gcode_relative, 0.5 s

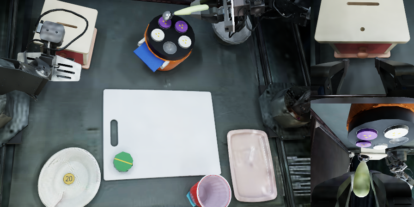R 249 -89 202, 8 87 -49, -100 9 -1, 23. L 124 286 83, 62 -14 -77, -19 -98 3, 45. Camera -249 213 854, 30 -24 -92, -7 -97 23

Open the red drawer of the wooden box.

T1 G91 G1 X0.4 Y0.2 Z-9.9 A0.0 B0.4 C-0.4 S10.3
T2 G91 G1 X0.3 Y0.3 Z0.3 A0.0 B0.2 C0.1 S45.3
